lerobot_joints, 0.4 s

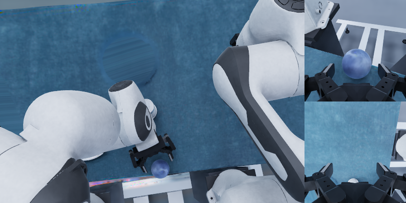R joints 0 -40 1 -154 -1 112 46, 323 -246 300, -4 -2 -100, -100 -1 4, 85. L joints -4 13 -35 -157 -42 133 119, 126 -10 44, -67 -22 -71, -27 96 -5, 85. Camera 125 10 994, 22 -3 -97, -15 -99 0
{"right_j1.pos": 0.4, "right_j2.pos": -39.6, "right_j3.pos": 1.1, "right_j4.pos": -153.9, "right_j5.pos": -0.7, "right_j6.pos": 111.8, "right_j7.pos": 45.6, "right_grip.pos": 100, "left_j1.pos": -3.6, "left_j2.pos": 12.8, "left_j3.pos": -35.5, "left_j4.pos": -157.1, "left_j5.pos": -42.4, "left_j6.pos": 132.7, "left_j7.pos": 119.2, "left_grip.pos": 100}

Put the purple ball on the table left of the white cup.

{"right_j1.pos": 0.4, "right_j2.pos": -39.6, "right_j3.pos": 1.1, "right_j4.pos": -153.9, "right_j5.pos": -0.7, "right_j6.pos": 111.8, "right_j7.pos": 45.6, "right_grip.pos": 100, "left_j1.pos": -4.1, "left_j2.pos": 14.1, "left_j3.pos": -36.7, "left_j4.pos": -158.3, "left_j5.pos": -45.5, "left_j6.pos": 135.5, "left_j7.pos": 120.9, "left_grip.pos": 100}
